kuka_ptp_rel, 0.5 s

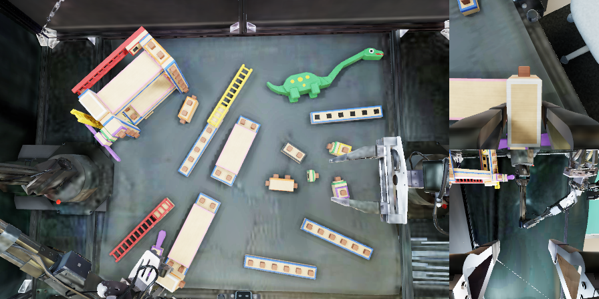R joints -1 -54 67 1 -13 2, -3 -168 300, 0 100 -2, -100 0 4, 61. L joints -48 -4 37 22 35 -39, -245 193 85, -14 -41 -90, -90 43 -6, 31. Camera -6 5 862, 10 6 -99, 0 -100 -6

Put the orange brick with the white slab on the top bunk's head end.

L: PTP_REL {A1 -0.08, A2 0.31, A3 -0.36, A4 -0.07, A5 0.54, A6 -0.23}
L: GRIP(0.0)
